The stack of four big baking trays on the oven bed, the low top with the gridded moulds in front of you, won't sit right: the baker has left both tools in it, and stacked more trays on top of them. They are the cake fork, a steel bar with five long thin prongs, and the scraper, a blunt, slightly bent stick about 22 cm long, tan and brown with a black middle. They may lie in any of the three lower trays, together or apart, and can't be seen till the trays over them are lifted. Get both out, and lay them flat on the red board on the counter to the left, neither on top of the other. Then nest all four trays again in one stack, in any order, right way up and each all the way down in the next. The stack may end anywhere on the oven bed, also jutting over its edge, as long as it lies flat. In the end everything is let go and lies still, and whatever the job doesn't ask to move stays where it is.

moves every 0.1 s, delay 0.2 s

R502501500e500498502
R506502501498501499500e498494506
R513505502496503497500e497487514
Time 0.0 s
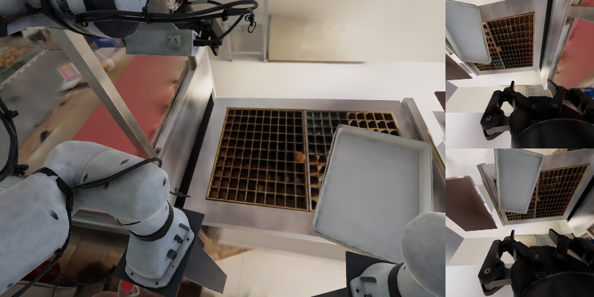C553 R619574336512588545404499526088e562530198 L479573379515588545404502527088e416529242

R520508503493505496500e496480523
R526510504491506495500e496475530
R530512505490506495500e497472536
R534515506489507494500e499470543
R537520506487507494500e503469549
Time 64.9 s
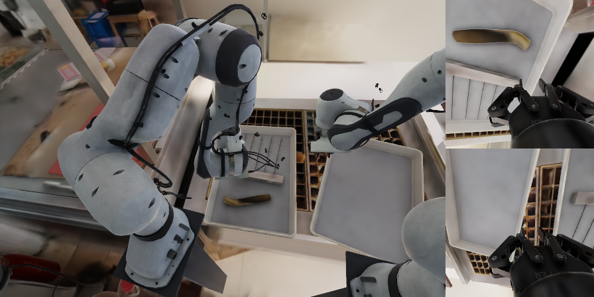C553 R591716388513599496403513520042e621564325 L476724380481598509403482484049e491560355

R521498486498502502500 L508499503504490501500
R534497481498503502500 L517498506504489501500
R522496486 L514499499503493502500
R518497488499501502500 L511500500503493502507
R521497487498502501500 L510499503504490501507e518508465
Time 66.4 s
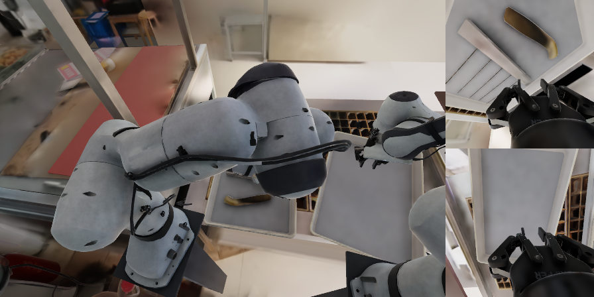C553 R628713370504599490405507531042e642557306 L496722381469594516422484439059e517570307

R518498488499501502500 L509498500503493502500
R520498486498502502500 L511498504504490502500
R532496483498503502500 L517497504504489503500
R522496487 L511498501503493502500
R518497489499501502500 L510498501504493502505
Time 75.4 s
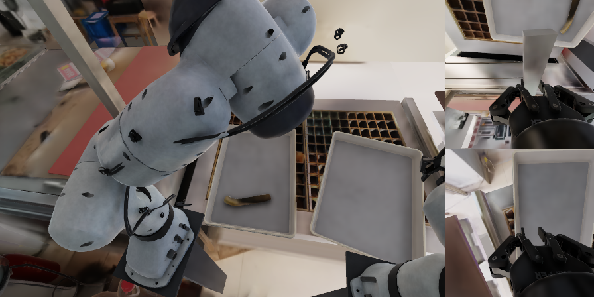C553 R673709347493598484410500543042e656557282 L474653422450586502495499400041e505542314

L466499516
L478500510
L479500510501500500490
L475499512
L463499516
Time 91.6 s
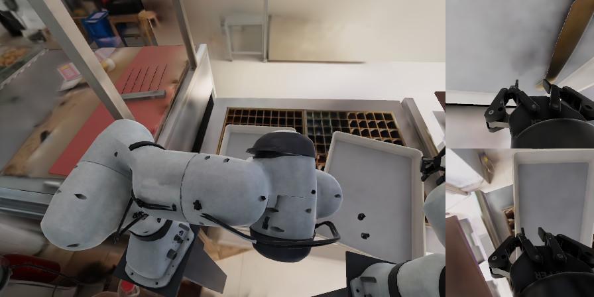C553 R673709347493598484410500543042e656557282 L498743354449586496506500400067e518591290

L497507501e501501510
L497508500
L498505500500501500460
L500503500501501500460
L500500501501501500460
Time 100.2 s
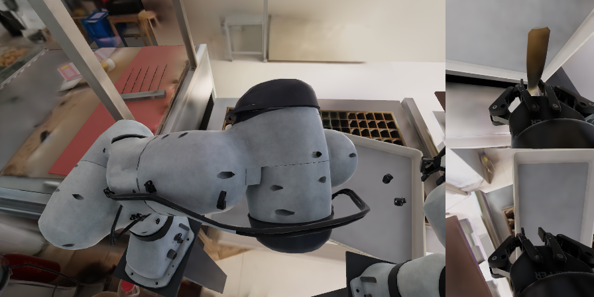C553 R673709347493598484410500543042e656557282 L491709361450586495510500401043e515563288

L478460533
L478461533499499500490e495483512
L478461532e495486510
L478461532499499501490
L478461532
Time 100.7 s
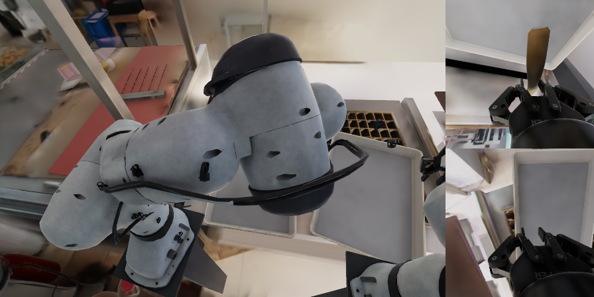C553 R673709347493598484410500543042e656557282 L480689380450587494512500401043e512553295

L478461533499498500490
L478462533
L478462532
L479462532
L478462533499498500490
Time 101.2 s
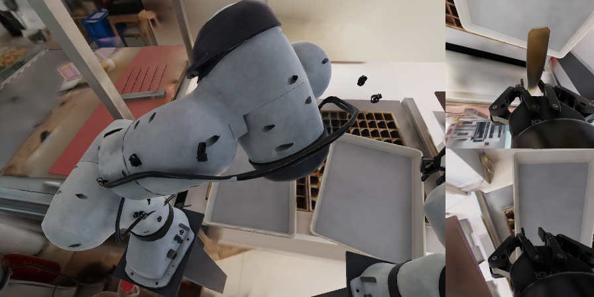C553 R673709347493598484410500543042e656557282 L469669398450586494514501401043e510547303

L475466531
L471471528
L467483518
L466492510
L468497507e498502513
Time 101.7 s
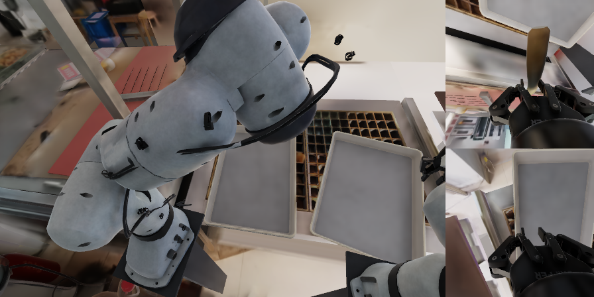C553 R673709347493598484410500543042e656557282 L456653414450586493515500401043e506543313

L467499506e498502514
L465500506
L463502505
L477501503
L479501502
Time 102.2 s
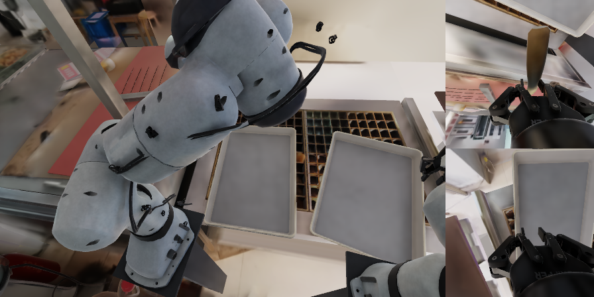C553 R673709347493598484410500543042e656557282 L438651419449586492515500401043e505544320

L474501503
L461501505
L474501504
L480502503
L476501503500499499490
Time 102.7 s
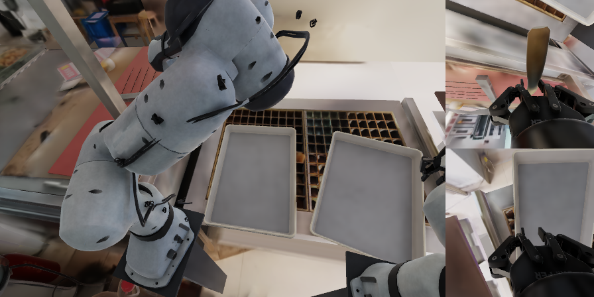C553 R673709347493598484410500543042e656557282 L423651421450586492516500401043e501544329

L461501504
L473501504e493504517
L480502504e495504513
L477501503
L462501505
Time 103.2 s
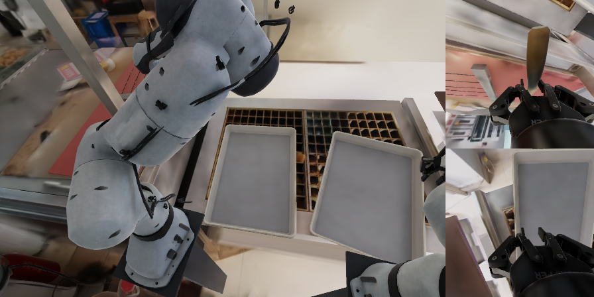C553 R673709347493598484410500543042e656557282 L410651424451587492516500401043e497544337

L474501505
L479502505
L476501503
L462501504
L473501504
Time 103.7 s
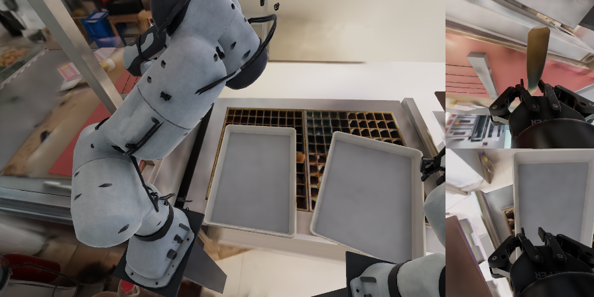C553 R673709347493598484410500543042e656557282 L397652426450586492516500401043e492545345

L479503505
L477505504
L468506504
L472511505
L484512504
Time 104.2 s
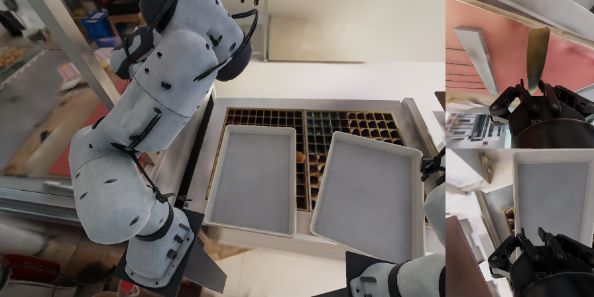C553 R673709347493598484410500543042e656557282 L382653428450586492516500401043e486547353

L489513501
L489509501e496509508
L493508501e497507506
L496508500
L498508499
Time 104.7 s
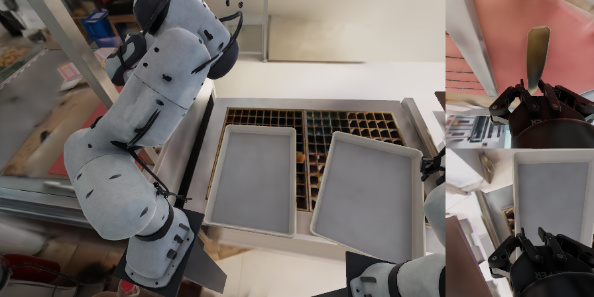C553 R673709347493598484410500543042e656557282 L373658430450586492516500401043e480551360

L496506500
L497506500
L498507500
L499506499
L499503499
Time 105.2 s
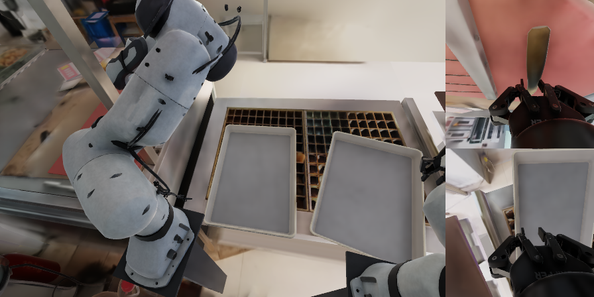C553 R673709347493598484410500543042e656557282 L372662430450586491516500401043e479553362

hold
hold
hold
L500499499500499500522
L500499499500500500522
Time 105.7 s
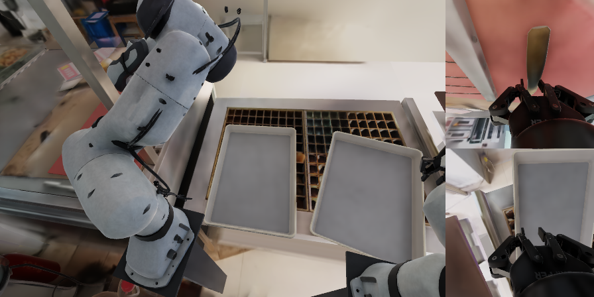C553 R673709347493598484410500543042e656557282 L372663430450586491516500401043e479554362

L500500499500500500522
L501500499500500500515
L501500500500500500505
hold
hold
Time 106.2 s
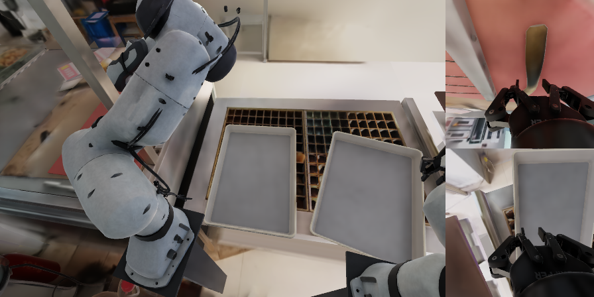C553 R673709347493598484410500543042e656557282 L372663430451587492517500401065e479554362

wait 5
L503494500
L506488501
L518478500
L526473499
L534479496
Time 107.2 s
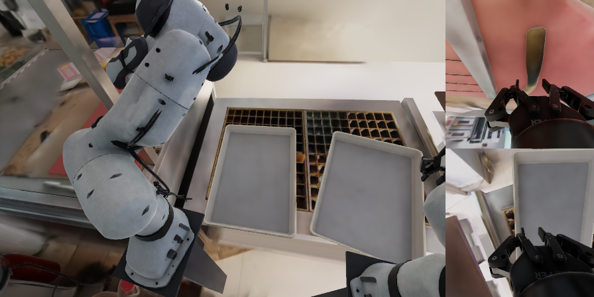C553 R673709347493598484410500543042e656557282 L374660431451587492516500401065e480552360

L535488493
L531494493
L531495493
L533496493
L535498492
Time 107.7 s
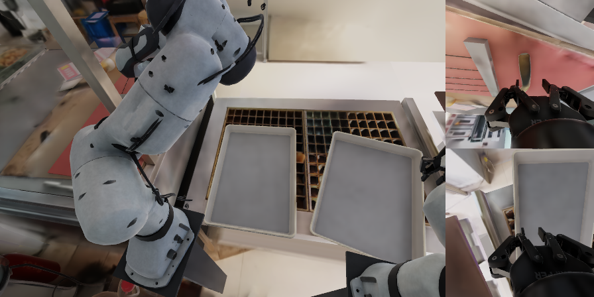C553 R673709347493598484410500543042e656557282 L391652429451587492516500401065e489548350

L523498494
L522498494e513504485
L526498494e514504483
L537498493
L526499494
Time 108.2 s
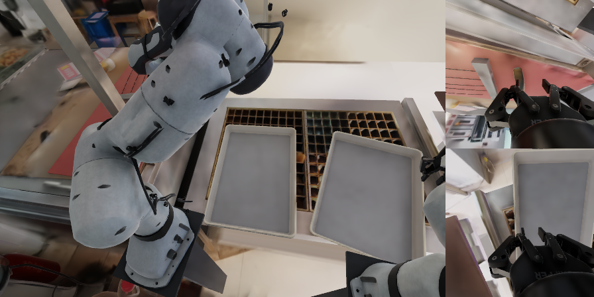C553 R673709347493598484410500543042e656557282 L405651426451587491517500401065e496547341

L521499494
L524499495
L538498494
L527497494
L518498495
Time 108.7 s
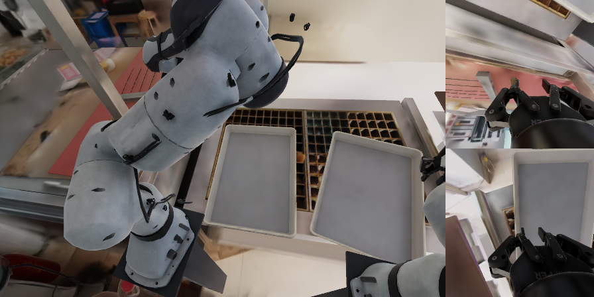C553 R673709347493598484410500543042e656557282 L421651424451587492516500401065e502547332

L515499497
L523499497
L520499495
L512498496
L507499498
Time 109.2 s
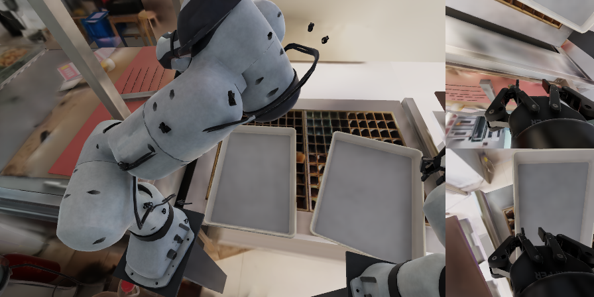C553 R673709347493598484410500543042e656557282 L433651422451587492516500401065e505547325

L507499499
L507499499
L507499499
L507499499
L508499499
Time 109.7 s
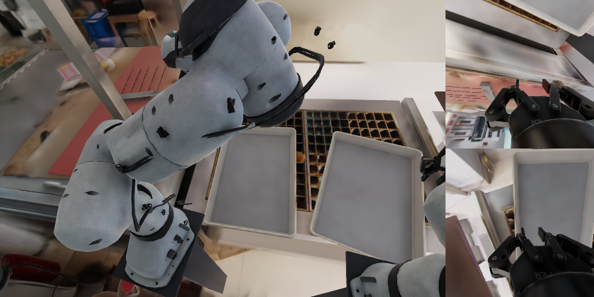C553 R673709347493598484410500543042e656557282 L437650421451587492517500401065e506547322

L506499499
L503499499
hold
hold
hold
